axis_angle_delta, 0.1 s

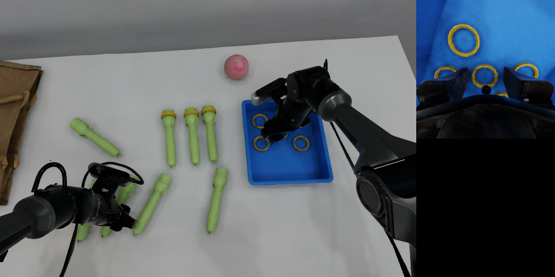R 474 -199 17, 0 0 -100, -44 90 0, 53. L 304 217 19, 10 -5 -99, 45 89 0, 42. Camera 166 18 747, 38 -4 -92, -8 -100 0

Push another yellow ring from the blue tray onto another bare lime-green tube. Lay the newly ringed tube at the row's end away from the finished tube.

right position: 0.6 0.2 -0.6; rotation: 0.22 -0.97 0.13 0.5; gripper: 4.9
left position: 0.1 0.0 -0.4; rotation: -0.31 -0.62 0.72 0.3; gripper: 3.7
